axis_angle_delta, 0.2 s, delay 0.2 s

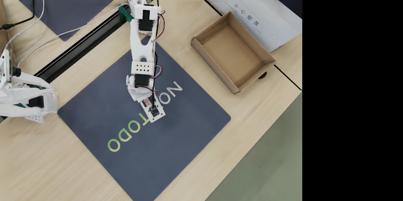R 177 -177 27, 0 3 -100, -21 -98 -3, 15. Camera 269 -275 616, -10 16 -98, 68 73 5

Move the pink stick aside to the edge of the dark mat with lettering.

position: -1.2 5.0 1.9; rotation: 0.00 -0.01 1.00 15.0; gripper: 0.0
